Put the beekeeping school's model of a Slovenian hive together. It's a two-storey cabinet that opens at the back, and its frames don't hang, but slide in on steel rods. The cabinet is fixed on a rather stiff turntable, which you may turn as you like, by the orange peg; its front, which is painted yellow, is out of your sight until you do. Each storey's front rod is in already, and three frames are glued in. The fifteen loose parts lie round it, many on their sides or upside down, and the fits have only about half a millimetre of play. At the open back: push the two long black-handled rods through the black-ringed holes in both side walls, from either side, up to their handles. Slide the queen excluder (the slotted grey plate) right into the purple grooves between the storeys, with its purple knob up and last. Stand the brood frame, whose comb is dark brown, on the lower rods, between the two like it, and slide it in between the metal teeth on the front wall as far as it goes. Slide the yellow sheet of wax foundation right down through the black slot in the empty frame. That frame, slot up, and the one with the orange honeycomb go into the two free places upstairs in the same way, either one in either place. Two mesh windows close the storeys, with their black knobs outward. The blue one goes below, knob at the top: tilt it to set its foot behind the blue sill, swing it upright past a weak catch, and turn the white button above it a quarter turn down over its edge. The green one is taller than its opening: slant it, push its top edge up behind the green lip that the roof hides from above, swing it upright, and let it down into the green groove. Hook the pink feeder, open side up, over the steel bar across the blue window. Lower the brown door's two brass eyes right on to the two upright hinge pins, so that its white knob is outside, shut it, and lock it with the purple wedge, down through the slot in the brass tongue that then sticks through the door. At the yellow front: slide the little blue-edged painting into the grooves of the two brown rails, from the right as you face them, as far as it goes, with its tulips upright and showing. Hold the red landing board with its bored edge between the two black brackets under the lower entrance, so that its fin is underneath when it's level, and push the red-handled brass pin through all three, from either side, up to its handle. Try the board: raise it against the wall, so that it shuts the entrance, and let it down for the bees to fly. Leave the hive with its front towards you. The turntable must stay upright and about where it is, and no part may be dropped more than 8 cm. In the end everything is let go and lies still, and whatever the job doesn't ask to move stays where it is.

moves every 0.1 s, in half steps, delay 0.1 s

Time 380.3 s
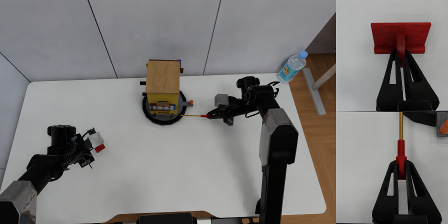C565 R535704343423564502504501600013 L428705315521582553557534425008

L552502505513494487493
L552506505513492487493
L561506516519482481493
L552508505513492487493
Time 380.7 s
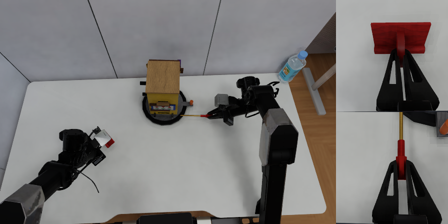C565 R535704343423564502504501600013 L437704318523573564568535435008

L552510503511492487493
L561508514515484481493
L554510505511494487493
L554516503511492489493
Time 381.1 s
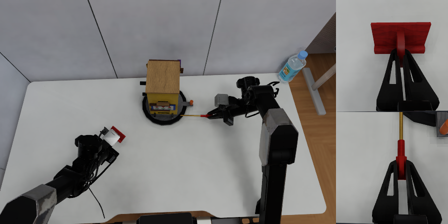C565 R535704343423564502504501600013 L448704320526563573575533444008

L561512512517482481493
L556514506511494487493
L554520503509492489493
L559514514515482481493
